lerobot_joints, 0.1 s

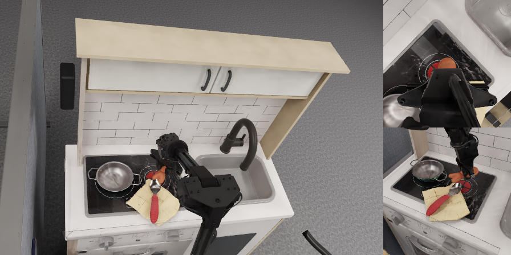R joints 2 12 22 -12 48 51, 330 -11 68, 14 -16 -98, -68 -73 2, 17. Camera -203 242 891, 61 -32 -73, -19 -95 26
{"j1.pos": 2.3, "j2.pos": 12.4, "j3.pos": 21.9, "j4.pos": -11.9, "j5.pos": 48.0, "j6.pos": 51.2, "grip.pos": 30}

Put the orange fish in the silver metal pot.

{"j1.pos": 14.6, "j2.pos": 12.9, "j3.pos": 18.9, "j4.pos": -12.6, "j5.pos": 51.8, "j6.pos": 60.8, "grip.pos": 0}
